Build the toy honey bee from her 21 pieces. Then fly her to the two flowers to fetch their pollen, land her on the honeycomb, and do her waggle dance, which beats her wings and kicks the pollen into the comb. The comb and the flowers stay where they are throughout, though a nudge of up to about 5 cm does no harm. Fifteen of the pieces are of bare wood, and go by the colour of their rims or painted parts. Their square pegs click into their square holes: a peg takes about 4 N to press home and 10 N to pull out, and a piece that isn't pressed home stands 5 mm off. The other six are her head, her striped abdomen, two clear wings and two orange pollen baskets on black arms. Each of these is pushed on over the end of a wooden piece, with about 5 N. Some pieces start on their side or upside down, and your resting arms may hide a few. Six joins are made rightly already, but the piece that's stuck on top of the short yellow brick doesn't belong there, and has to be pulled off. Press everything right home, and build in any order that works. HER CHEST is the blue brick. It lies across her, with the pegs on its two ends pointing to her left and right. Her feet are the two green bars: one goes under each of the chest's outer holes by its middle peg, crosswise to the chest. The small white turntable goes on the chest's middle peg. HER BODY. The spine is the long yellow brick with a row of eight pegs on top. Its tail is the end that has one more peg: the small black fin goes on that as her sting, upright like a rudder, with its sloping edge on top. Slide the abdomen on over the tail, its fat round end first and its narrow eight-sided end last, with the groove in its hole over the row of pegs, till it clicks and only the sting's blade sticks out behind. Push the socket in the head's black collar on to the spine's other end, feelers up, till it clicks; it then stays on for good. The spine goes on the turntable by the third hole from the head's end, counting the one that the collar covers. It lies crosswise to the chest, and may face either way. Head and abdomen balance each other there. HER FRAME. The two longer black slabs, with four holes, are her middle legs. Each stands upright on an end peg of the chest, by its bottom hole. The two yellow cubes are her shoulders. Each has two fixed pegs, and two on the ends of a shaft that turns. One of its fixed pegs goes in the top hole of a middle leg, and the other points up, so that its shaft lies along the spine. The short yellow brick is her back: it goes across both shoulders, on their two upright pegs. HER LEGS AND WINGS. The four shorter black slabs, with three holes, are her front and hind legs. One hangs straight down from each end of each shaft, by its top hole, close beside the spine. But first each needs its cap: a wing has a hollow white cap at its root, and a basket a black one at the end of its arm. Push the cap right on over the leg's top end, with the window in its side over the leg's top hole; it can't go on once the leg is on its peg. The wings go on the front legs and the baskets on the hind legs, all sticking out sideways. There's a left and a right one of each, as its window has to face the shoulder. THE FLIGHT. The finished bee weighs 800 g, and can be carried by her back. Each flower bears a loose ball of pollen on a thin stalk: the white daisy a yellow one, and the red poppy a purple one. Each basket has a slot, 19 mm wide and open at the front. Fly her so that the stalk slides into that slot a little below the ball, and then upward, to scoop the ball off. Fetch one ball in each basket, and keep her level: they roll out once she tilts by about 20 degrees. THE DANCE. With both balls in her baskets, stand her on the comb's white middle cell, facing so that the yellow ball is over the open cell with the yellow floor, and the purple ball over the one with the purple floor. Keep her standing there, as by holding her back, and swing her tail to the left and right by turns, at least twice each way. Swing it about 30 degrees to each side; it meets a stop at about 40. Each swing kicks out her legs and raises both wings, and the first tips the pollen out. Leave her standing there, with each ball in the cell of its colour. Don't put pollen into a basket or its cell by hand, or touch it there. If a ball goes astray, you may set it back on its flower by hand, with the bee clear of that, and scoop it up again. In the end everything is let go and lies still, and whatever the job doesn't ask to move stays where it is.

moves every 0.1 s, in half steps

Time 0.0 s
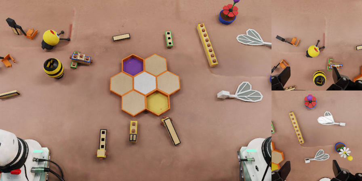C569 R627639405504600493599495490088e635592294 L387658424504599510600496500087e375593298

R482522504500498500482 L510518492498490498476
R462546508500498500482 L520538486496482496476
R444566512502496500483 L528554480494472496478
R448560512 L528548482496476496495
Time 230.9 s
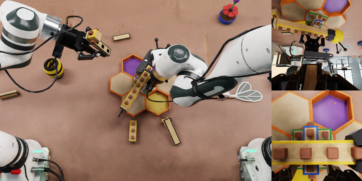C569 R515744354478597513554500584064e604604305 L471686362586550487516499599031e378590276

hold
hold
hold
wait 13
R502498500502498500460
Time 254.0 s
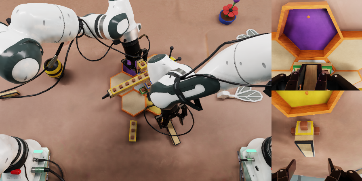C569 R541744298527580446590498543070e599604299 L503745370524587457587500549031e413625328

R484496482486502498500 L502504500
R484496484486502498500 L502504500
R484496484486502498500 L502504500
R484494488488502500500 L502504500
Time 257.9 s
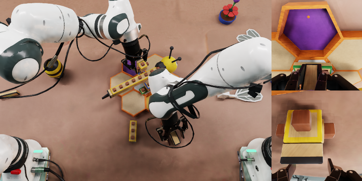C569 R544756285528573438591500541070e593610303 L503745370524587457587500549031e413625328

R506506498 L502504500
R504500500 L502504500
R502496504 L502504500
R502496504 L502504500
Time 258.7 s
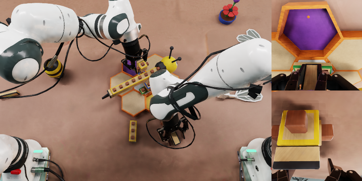C569 R544757285528574439591500541070e593610303 L503745370524587457587500549031e413625328

R500494500 L502504500
R502496500 L502504500
R502496500 L502504500
R504498498 L502504500
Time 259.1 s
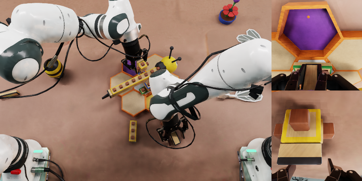C569 R544756285527574439591501542070e593609303 L503745370524587457587500549031e413625328

L502504500
L502504500
L502504500
R500500500500500500460 L502504500
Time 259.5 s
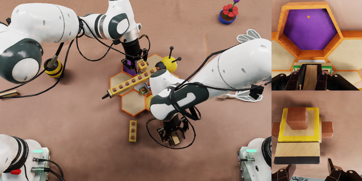C569 R544756285528574439591500542070e593609303 L503745370524587457587500549031e413625328

R500500500500500500460 L502504500
R500500500500500500460 L502504500
R500500500500500500460 L502504500
R500500500500500500461 L502504500
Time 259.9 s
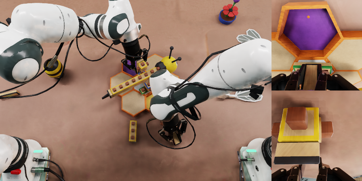C569 R544756285528574439591500542032e593609303 L503745370524587457587500549031e413625328

R500500500500500500469 L502504500
R500500500500500500469 L502504500
R500500500500500500469 L502504500
L502504500
L502504500
L502504500
L502504500
L502504500
L502504500
L502504500
L502504500
L502504500
L502504500
L502504500
L502504500
R498474502 L502504500
R498448502 L502504500
R494426514510500504490 L502504500
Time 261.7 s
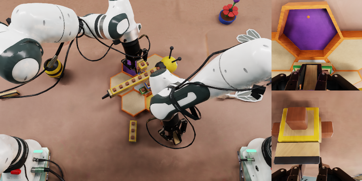C569 R544755285528574439591501542032e594608302 L503745370524587457587500549031e413625328

R490414526518500508490 L502504500
R486420542532500514490 L502504500
R488428552542500518490 L502504500
R486446562550498520490 L502504500
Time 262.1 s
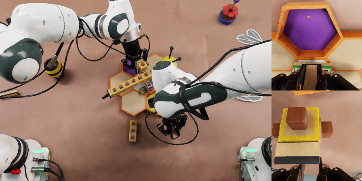C569 R540742291520583448591504542032e604600294 L503745370524587457587500549031e413625328

R488460568554496520490 L502504500
R488472570556496520490 L502504500
R484480572556496520490 L502504500
R482486574556498522490 L502504500
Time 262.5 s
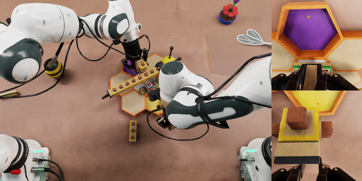C569 R537737300510596472590503544032e613594285 L503745370524587457587500549031e413625328

R478490574554498522490 L502504500
R478494572554498524490 L502504500
R476498570552498524490 L502504500
R474502568552496524490 L502504500
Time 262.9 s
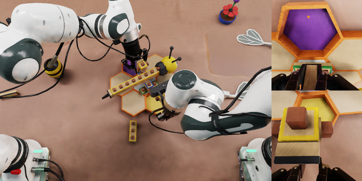C569 R534737311499600499589502546032e617592282 L503745370524587457587500549031e413625328

R472506566550496524490 L502504500
R470510562546498522490 L502504500
R476510546532498518490 L502504500
R474516542526498518490 L502504500
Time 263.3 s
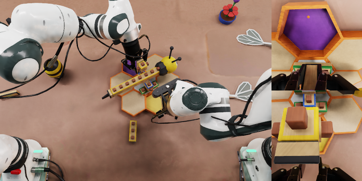C569 R532737319489597523588499548032e618592282 L503745370524587457587500549031e413625328

R472520536520498516490 L502504500
R468530540522498516490 L502504500
R468534536518498512490 L502504500
R458542542520498514490 L502504500
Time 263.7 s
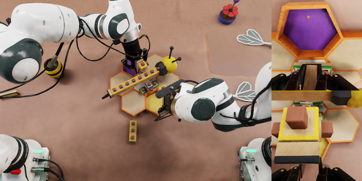C569 R532738324482592535588499548032e617593285 L503745370524587457587500549031e413625328

R452538536516498512490 L502504500
R454532526510498508490 L502504500
R450532534508498506490 L502504500
R448528544508498506490 L502504500
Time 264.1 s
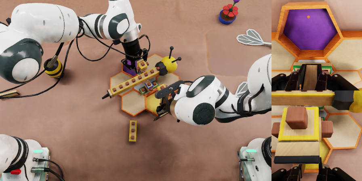C569 R529741328478589540587500548032e612595288 L503745370524587457587500549031e413625328

R450528552510498506490 L502504500
R458528544508498504490 L502504500
R460526540 L502504500
R460524536 L502504500
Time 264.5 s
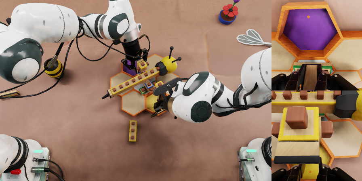C569 R527742332476588542587500549032e610596291 L503745370524587457587500549031e413625328

R462520534 L502504500
R464518534 L502504500
R466520534 L502504500
R468520534 L502504500
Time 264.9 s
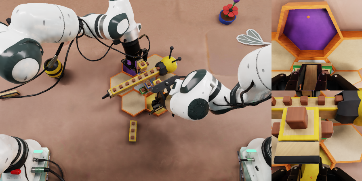C569 R525742335476587543588501548032e608597292 L503745370524587457587500549031e413625328

R468522534 L502504500
R470522530 L502504500
R474522524 L502504500
R476522520 L502504500
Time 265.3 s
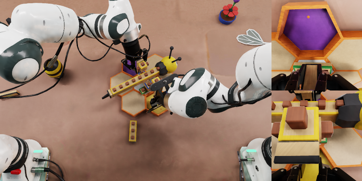C569 R523742337476587543588501547032e607598293 L503745370524587457587500549031e413625328

R478520518 L502504500
R480520516 L502504500
R480520516 L502504500
R482520514 L502504500
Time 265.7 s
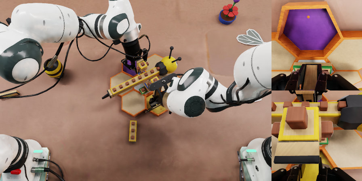C569 R522742338476587543588500548032e606598293 L503745370524587457587500549031e413625328

R488518512 L502504500
R492512506 L502504500
R498504502 L502504500
R500496498 L502504500
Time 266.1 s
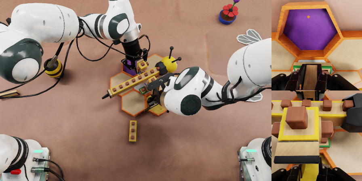C569 R521745340476587543587499549032e603600296 L503745370524587457587500549031e413625328

R502492494 L502504500
R502490494 L502504500
R502490494 L502504500
R502490494 L502504500
R502490496 L502504500
